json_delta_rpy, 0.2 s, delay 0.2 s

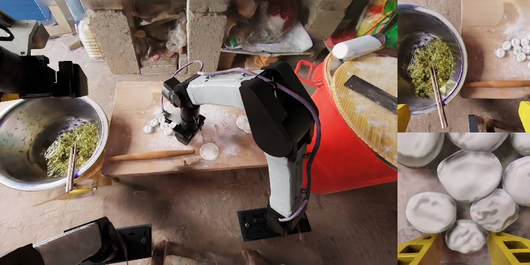R 313 -12 12, -1 -1 -100, 77 -64 0, 38. L 273 272 314, 44 -1 -90, 1 -100 1, 94. Camera -10 39 601, 49 -13 -86, -13 -99 7

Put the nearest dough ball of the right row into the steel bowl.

{"right": {"position": {"x": 0.8, "y": 0.1, "z": 12.7}, "rotation": {"roll": 0.2, "pitch": -0.1, "yaw": 0.0}, "grip": 0.26}}
